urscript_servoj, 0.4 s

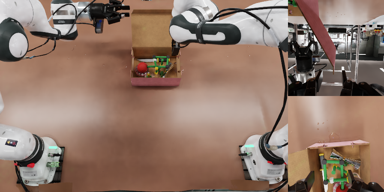R joints 51 17 -11 -110 7 126 131, 462 -118 184, -3 2 -100, -100 7 3, 69. L joints -13 37 -3 -99 -99 100 -45, 619 105 270, -1 -100 1, 100 -1 -1, 42. Camera -121 20 1020, 37 1 -93, -1 -100 -1
servoj([0.8864, 0.2884, -0.1967, -1.9175, 0.1278, 2.2030, 2.2799]) # right
rq_move(57) # right
servoj([-0.2250, 0.6386, -0.0519, -1.7294, -1.7248, 1.7489, -0.7890]) # left
rq_move(135) # left

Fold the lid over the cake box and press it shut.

servoj([0.7665, 0.0086, -0.2706, -2.1932, 0.0578, 2.2027, 2.1061]) # right
servoj([-0.2692, 0.6595, -0.0722, -1.6861, -1.7415, 1.8036, -0.7779]) # left
rq_move(136) # left
